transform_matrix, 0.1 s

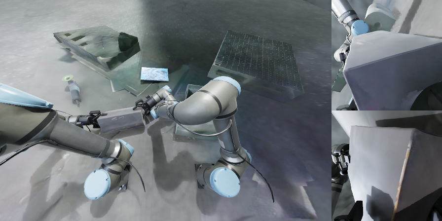R 417 203 123, -56 78 -27, -33 -51 -79, 88. L 375 420 108, 16 -94 -30, -50 19 -85, 88. Camera 92 -11 775, 47 -2 -88, -1 -100 1
right matrix: 0.758 -0.333 -0.560 0.417 0.356 -0.508 0.784 0.203 -0.546 -0.794 -0.266 0.123; gripper: 0.088
left matrix: -0.851 -0.500 0.161 0.375 -0.287 0.187 -0.939 0.420 0.439 -0.846 -0.303 0.108; gripper: 0.088

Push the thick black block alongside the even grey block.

right matrix: 0.769 -0.256 -0.585 0.405 0.419 -0.489 0.765 0.200 -0.482 -0.834 -0.268 0.127
left matrix: -0.891 -0.417 0.181 0.363 -0.288 0.211 -0.934 0.417 0.351 -0.884 -0.308 0.109; gripper: 0.087
